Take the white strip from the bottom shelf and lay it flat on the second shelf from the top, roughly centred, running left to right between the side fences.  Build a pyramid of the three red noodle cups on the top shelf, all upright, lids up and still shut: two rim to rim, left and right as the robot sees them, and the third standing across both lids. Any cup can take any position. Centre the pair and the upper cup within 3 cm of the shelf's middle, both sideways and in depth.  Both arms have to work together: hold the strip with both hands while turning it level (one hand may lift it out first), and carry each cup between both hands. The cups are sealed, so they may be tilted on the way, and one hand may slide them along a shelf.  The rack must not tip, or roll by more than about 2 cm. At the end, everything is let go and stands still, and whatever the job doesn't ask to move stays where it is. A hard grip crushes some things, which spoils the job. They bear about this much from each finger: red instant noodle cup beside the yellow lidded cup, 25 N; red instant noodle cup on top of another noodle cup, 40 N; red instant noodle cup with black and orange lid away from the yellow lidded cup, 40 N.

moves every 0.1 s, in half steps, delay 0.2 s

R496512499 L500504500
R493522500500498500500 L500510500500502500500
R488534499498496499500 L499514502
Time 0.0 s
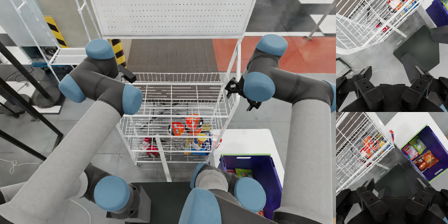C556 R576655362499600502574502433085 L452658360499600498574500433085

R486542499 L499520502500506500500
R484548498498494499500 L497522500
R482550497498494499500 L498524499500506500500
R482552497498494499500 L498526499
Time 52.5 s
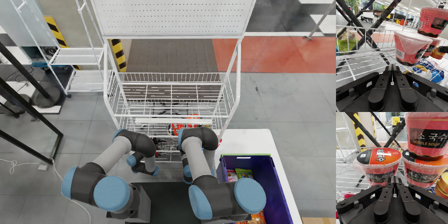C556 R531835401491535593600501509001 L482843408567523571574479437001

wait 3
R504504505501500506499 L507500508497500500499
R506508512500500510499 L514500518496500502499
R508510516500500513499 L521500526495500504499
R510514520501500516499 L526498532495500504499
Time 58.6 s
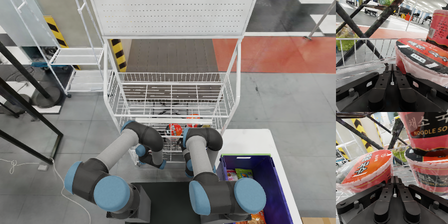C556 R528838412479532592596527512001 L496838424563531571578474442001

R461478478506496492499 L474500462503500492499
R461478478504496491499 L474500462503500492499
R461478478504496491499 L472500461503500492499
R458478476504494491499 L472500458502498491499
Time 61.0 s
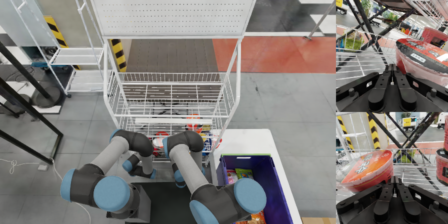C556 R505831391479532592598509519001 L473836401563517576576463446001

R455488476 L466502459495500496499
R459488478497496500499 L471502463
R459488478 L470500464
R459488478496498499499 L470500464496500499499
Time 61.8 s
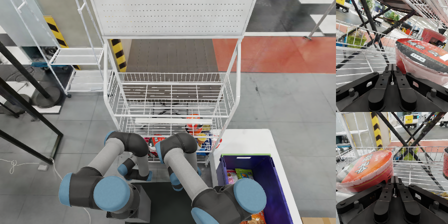C556 R497829385478535591598508520001 L465836394562518576576460448001

R459488478496498502499 L469494469
R457488477496498502499 L467492467494502501499
R455488476493498502499 L467492467494500501499
R460488480496498502499 L472494471
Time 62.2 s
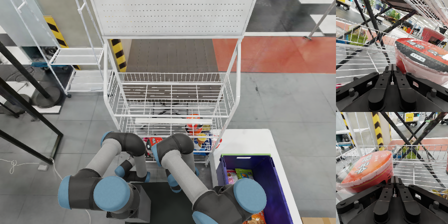C556 R493829382478537590597509521001 L461836390562520576576459449001

R460488480495498504499 L472494471494500501499
R459486478495498504499 L470492470494500501499
R457486477495498504499 L469492469493502502499
R457486474493498502499 L467490467493502502499
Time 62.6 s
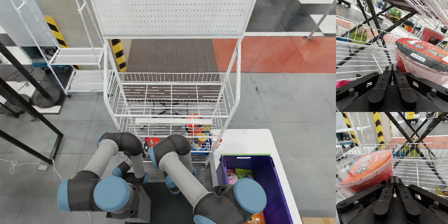C556 R489828379477540589597510521001 L457835387562522576576458450001

R461486478495498504499 L472492471493502502499
R460484477495498504499 L472490471493502502499
R460484477495498504499 L470490470493500502499
R458482476495498504499 L469488469493500502499
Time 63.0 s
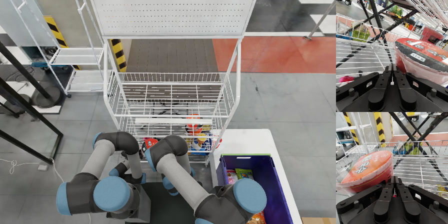C556 R485827376477542588597511520001 L453834383561525575576457452001

R455482476492498504499 L467486467493500502499
R460482480495498504499 L472488471494500501499
R461480478495498504499 L472486471494502501499
R461478478495498504499 L472484471494502501499
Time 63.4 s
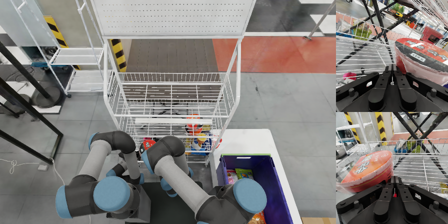C556 R482826373476544587597513520001 L449833380561528574577457453001

R461474478495498504499 L472480471493502502499
R460474477494500505499 L470478470493502502499
R465476480495500504499 L475480473493500502499
R451452465491500506499 L462456458491500506499
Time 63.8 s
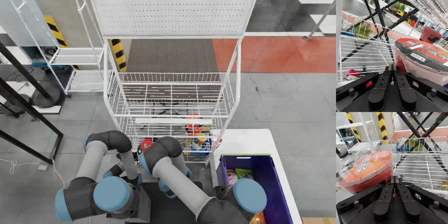C556 R478824370475546585597514520001 L445831377561531573577456454001

R439428451487500507499 L448432443488502506499
R435392443484500511499 L444392435486502509499
R436362439485500513499 L445360430486502509499
R448336446487500513499 L456332439486502509499
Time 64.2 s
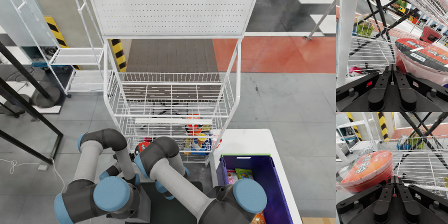C556 R473819365475550583597517519001 L440826372560535572578456456001

R463366459492500511499 L472364454490502507499
R471356465493500510499 L479354461492502507499
R479348474496502509499 L487346470495504506499
R481330478496502509499 L491328476495504506499
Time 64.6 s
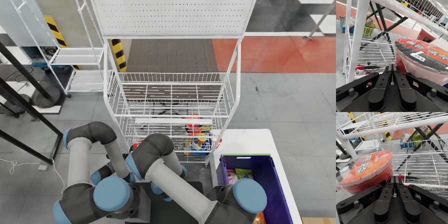C556 R468803359473553580596522518001 L435808365559542569580457458001

R487362485497502508499 L495362484498504506499
R491352488500502507499 L500352487499504504499
R493344490500502507499 L502344491499504504499
R499326492502504507499 L506326495502506504499
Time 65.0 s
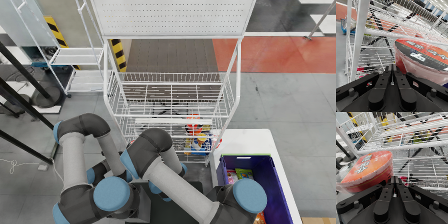C556 R467787357473554580596525516001 L434792363559544568580458458001

R498358493504504505499 L508360496502504504499
R502350494504504505499 L511352498503506502499
R511344496506506505499 L522346501505508504499
R520328497506506505499 L531330506506508502499
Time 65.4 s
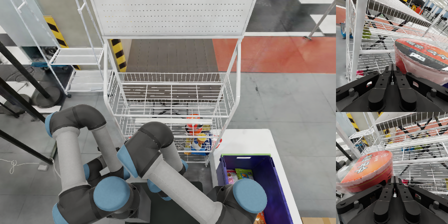C556 R467767356473553581595527514001 L434772363559545567581460456001

R518360499506506505499 L526364505506508502499
R527354501506506505499 L537356508506508502499
R538350504506506505499 L547352511506508502499
R550338508509508504499 L559338518509510502499
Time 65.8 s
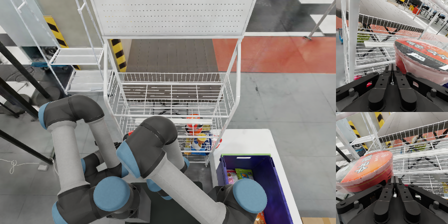C556 R469750356475551582595527512001 L437754364560544566580462453001

R560328513511508506499 L571326522510510503499
R549364512509506504499 L559364518509508502499
R558364519509506504499 L567364524509508502499
R565364524510506503499 L574362529509508502499
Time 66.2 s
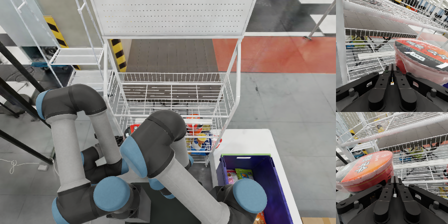C556 R475734357477548585595528510001 L442737366562543566579464450001

R579356535512506504499 L588354540512510501499
R564386529510506503499 L573384533509508502499
R573384536510506503499 L582382540510508500499
R552416527508504503499 L561416529507506500499
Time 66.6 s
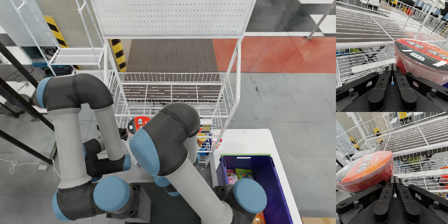C556 R484716360479544587595529508001 L452719370563541565577467446001

R535440520506502502499 L544442521506504499499
R519462512 L527466511
R508478506 L516484505
R500486503 L509492502
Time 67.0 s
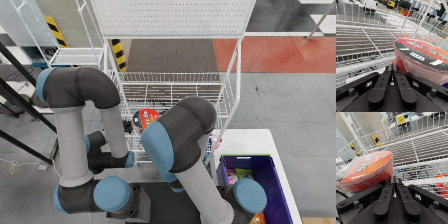C556 R490708363481542589595529507001 L458710374564540565576469443001

R497490500 L506496499
R497492500 L504498498
R496494499 L504498498
R496494499 L504500498
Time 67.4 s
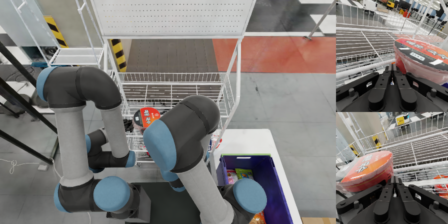C556 R491706363481541589595529507001 L459708374565539565576469443001

R496494499 L504500498
R519474517503500502499 L529478517503504500499
R545454537506502502499 L555456537504506501499
R551450542506502502499 L562454545504506501499
R551454542506502502499 L560456546506506499499
R542462537506502502499 L554466541506504499499
R529474527 L541476532
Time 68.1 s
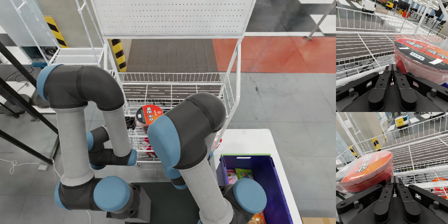C556 R495703366482540590595529506001 L463705377565539565576470442001

R526480525 L537482528
R523484525 L535486530503504500499
R525484527503500502499 L537488531
R520486523 L531490526
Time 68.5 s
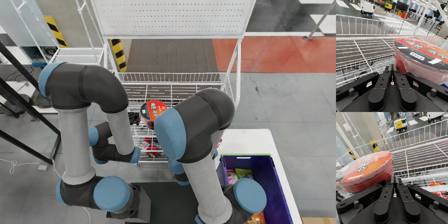C556 R501700371483539591596529506001 L469701382566538565575471441001

R522488524 L532492527
R522488524503500502499 L534492528503504500499
R524488528 L536494532
R520490523 L531494526
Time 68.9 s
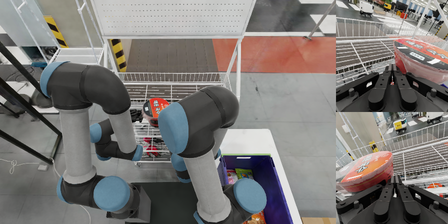C556 R504699374483538591595529505001 L472701385566537565575471440001

R521492526503502502499 L531496529
R522492527 L533496530502504501499
R524494528 L536498532
R519496525 L531498529
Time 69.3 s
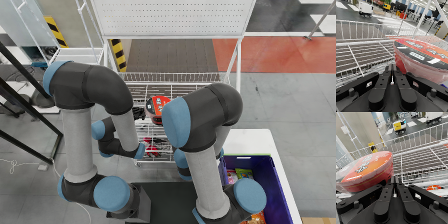C556 R507699376484538591595530505001 L475700388567537565574472439001

R521498526 L533498530
R522498527502500501499 L533498530503504500499
R524500528 L536498532
R519500525 L531498526
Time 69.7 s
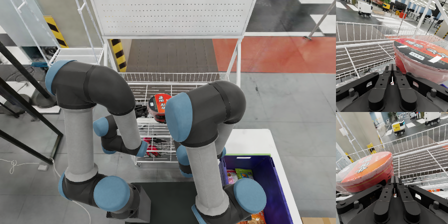C556 R510698380485537592595530504001 L479700392567537564574473439001

R521500526502500501499 L531500529
R522502527 L533504530502504501499
R523502530503500502499 L536506532
R519502525 L531506529
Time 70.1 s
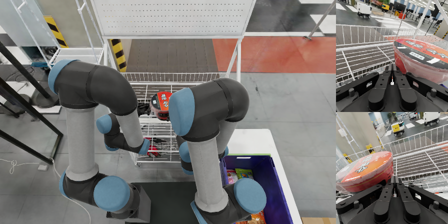C556 R513698383485537592595530503001 L482700395568536564574473438001

R519502527 L533506530
R521502529 L533506530
R524504531 L536506532500504500499
R519502527502500501499 L531506526
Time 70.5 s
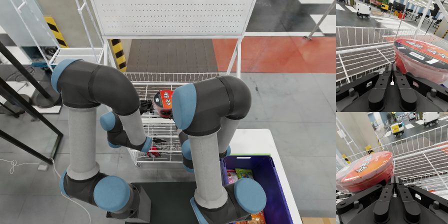C556 R517699386486536592595531503001 L485700399568537564573474437001

R521502529 L532508527
R521504529 L533508530
R524504531 L536510532502504501499
R519504527502500501499 L532508527
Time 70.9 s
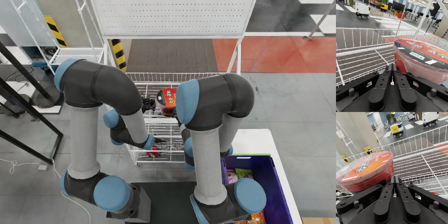C556 R519700389486536592595531502001 L488700402568537563573474437001

R521504529 L534508528
R521504529 L534508528
R524504531503500502499 L536510532
R518504526 L531510526
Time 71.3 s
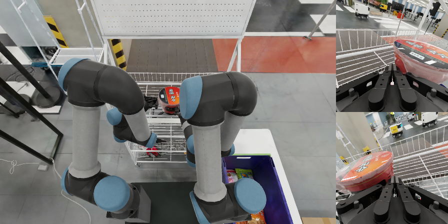C556 R523701393487536593595531502001 L492701406568536563573475436001

R519504527 L532510527
R521504529 L534510528500504500499
R524506531 L536510532
R519504527 L532510527
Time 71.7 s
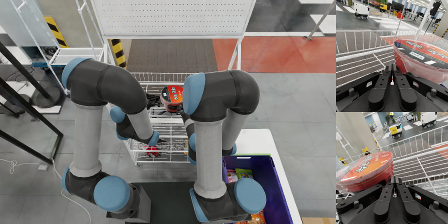C556 R526701396487535593595532501001 L495702409568536563572475436001

R521504529504500501499 L532510527500504503499
R521506529 L534512528
R524506531 L537512531
R521506526 L532512527
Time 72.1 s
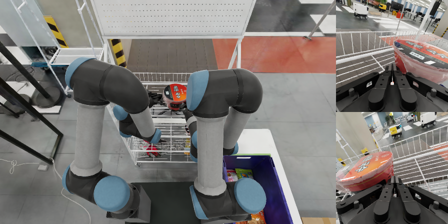C556 R529702399487534593595532501001 L498702413569537563572476435001

R519506527 L532512527
R518506526 L532512524
R518506526 L532512524
R519506525502498501499 L530512523502502501499
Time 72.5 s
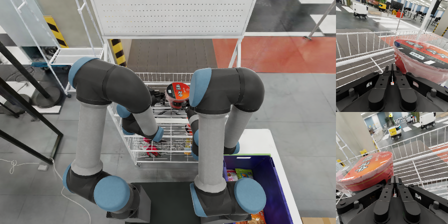C556 R532703403488534593595532501001 L501703416569537562572476435001

R514506521 L525510519
R513506520 L525510517
R511506518 L523510515
R509506517 L523510515
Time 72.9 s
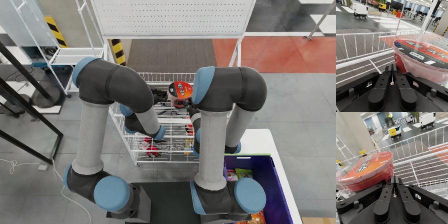C556 R535704405488533593595532501001 L504704419569537563572477435001

R509506517502498501499 L523512515
R509504514 L522512514
R507504513 L520510513
R506504512 L519510512
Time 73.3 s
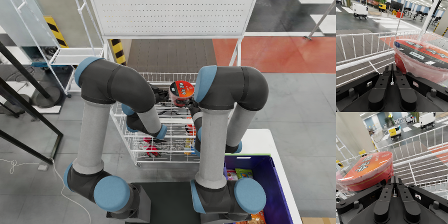C556 R537705407488533594595533501001 L505705421569537563572477435001

R504502511 L517510511
R503502510 L517508508
R501502508 L515510507
R500504507 L514510505
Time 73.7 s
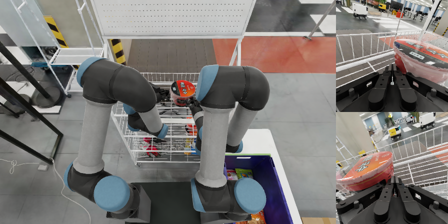C556 R538706409488533594594533501001 L507705422569537563572477434001

R500504507502498501499 L512510504
R498504506 L510512503
R499504504 L510512503
R499504504 L510512503
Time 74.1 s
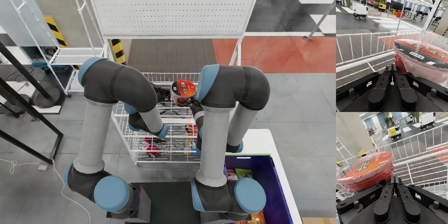C556 R539706409488533594594533501001 L508706423569537563572477435001

R499504504 L512510501
R499504504 L510510503
R499504504 L510510503
R499504504 L510510503
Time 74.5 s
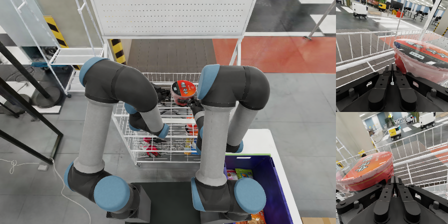C556 R539707410487533594594533501001 L508707423569537563572477434001

R499504504 L510510503
R499504504 L510510503502502501499
R499504504 L510510503
R498504503 L509508502
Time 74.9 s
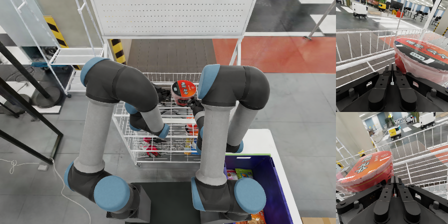C556 R540708410487533594594533501001 L509708424569537563572477434001

R496502502 L509506502
R496500502 L507506500
R496500502 L507504500
R496498502 L508504499
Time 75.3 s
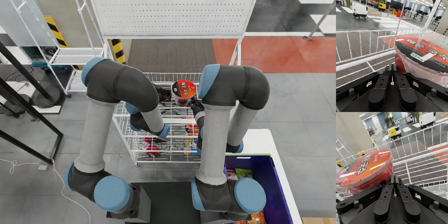C556 R540709410487533594594533501001 L509708424568537563572478434001

R496498502 L508504499
R494498501 L508504499
R494498501 L507504498
R494498501 L506504499
R505498496 L496504505
R513498493 L487502507
R520496490 L482502511
R516494482 L478500503
R511492478 L479496494
R504490475 L481494488
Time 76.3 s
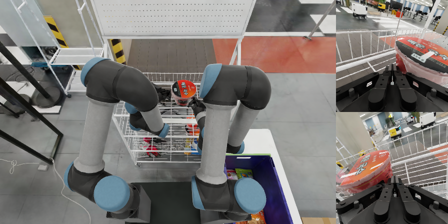C556 R542708410487532594594533502001 L508708425569537562572478434001

R499490474 L483492482
R498488476 L486490482
R497488478 L486490482
R497488480 L488490483
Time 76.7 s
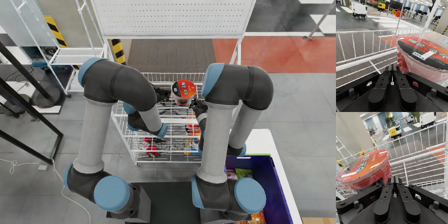C556 R542708407487533593594534502001 L506708423569537562572478434001

R496488482 L489490484
R498488483 L490490487
R498488486 L490490487
R500480477 L482484484
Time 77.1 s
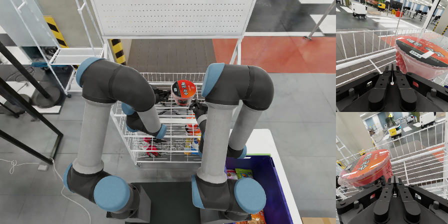C556 R542707404487533593594534502001 L505707421569537562572478434001

R501472468 L476476479
R502474474 L479480481
R503478480 L483484487
R501486488 L489490492
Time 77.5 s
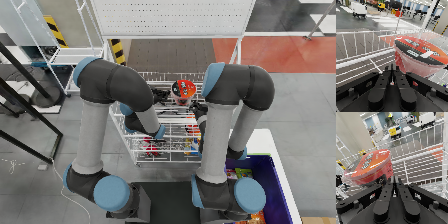C556 R542706402487533593594534502001 L503705419569537562572478434001

R500490493 L492494497
R500492497 L496496499
R500494500
R500494500
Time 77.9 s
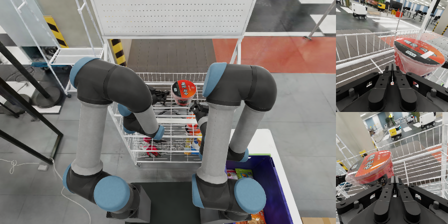C556 R542704400487533593594534502001 L502704418569537562572478434001

R500496500
hold
hold
hold
